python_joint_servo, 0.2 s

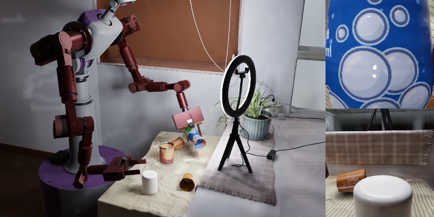R joints -28 65 130 58 -60 -119 -20, 399 -331 132, 97 10 21, 11 -99 0, 92. L joints 22 96 104 73 -3 -78 -138, 539 110 115, 38 -13 -92, -79 -56 -25, 70. Camera 1000 -1676 957, -32 88 -34, 94 34 0
right.servo_j([-0.484, 1.134, 2.267, 1.006, -1.044, -2.075, -0.344])
right.gripper.move(0.092)
left.servo_j([0.390, 1.672, 1.821, 1.277, -0.049, -1.354, -2.414])
left.gripper.move(0.070)

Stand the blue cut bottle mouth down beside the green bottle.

right.servo_j([-0.488, 1.135, 2.266, 1.000, -1.043, -2.074, -0.347])
left.servo_j([0.386, 1.673, 1.817, 1.305, -0.049, -1.382, -2.414])
left.gripper.move(0.068)
